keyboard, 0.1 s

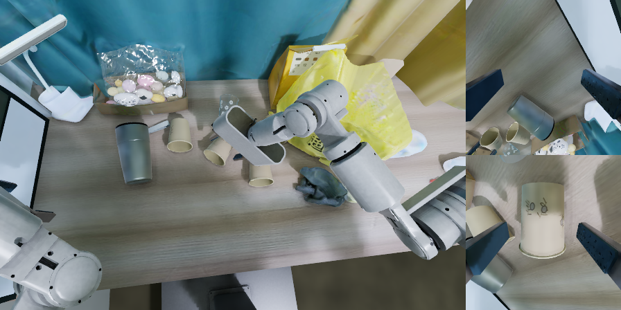R 39 637 236, -32 93 18, 78 37 -51, 81. L -362 526 64, -1 100 2, -83 -2 56, 94. Camera 704, 9 94 32, 100 -10 0

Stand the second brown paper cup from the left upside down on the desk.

R> a1 f4 x2
